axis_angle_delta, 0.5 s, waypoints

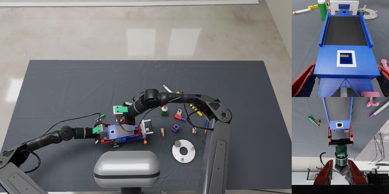R 396 63 302, -9 64 -76, -99 -11 2, 31. L 385 143 120, 13 -86 -50, -99 -16 0, 80. Camera 65 -30 1208, 45 -3 -89, -3 -100 2

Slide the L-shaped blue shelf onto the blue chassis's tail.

right position: 3.0 -16.9 -9.1; rotation: 0.94 0.26 0.20 28.4; gripper: 3.0
left position: -0.1 -0.2 0.0; rotation: -0.47 0.36 -0.81 0.2; gripper: 3.9
